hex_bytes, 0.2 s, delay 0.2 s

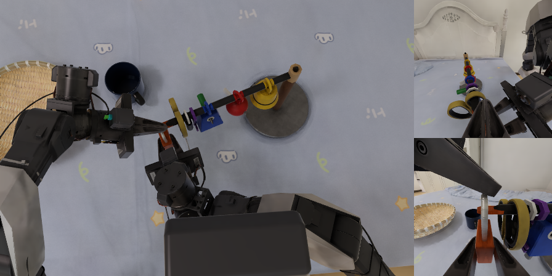R -86 820 190, -29 47 83, 94 -4 35, 20. L -91 744 199, 87 49 8, 8 2 -100, 0. Camera 1002, 0 97 23, 100 0 0

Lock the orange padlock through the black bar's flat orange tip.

800800800800800800FFF8007F8800800800800FFF
